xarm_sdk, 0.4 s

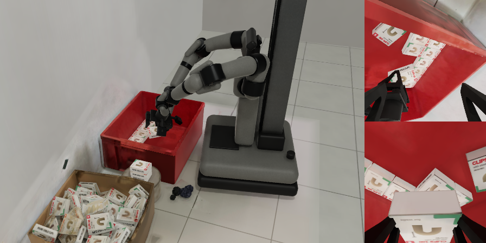R 449 -65 147, 34 -3 -94, -37 91 -17, 56. L 424 130 308, 40 -22 -89, 90 30 33, 85. Camera 93 1577 1354, 11 -82 -56, -99 -13 0
right.set_servo_cartesian([449.2, -64.6, 146.8, -170.0, 17.4, -155.0])
right.set_gripper_position(533)
left.set_servo_cartesian([424.2, 130.0, 308.3, 159.7, 18.6, 101.7])
left.set_gripper_position(800)

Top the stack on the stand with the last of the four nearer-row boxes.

right.set_servo_cartesian([448.0, -43.7, 178.3, -165.3, 17.5, -135.7])
right.set_gripper_position(414)
left.set_servo_cartesian([424.5, 109.9, 312.6, 157.2, 18.7, 94.8])
left.set_gripper_position(810)
